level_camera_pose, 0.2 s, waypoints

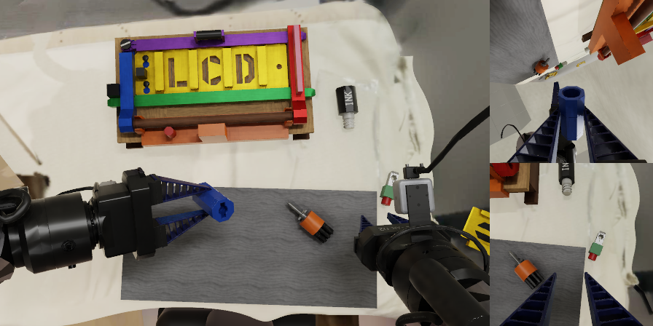R 220 669 -20, -8 90 43, 100 4 9, 41. L -41 617 7, 89 40 22, -5 -41 91, 32. Camera 749, 3 100 10, 100 -3 0
R555667245492590543600504509041 L490654252589540522495459591032

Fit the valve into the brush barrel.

R558668247501591542600501493041 L490654252589540522495459591000
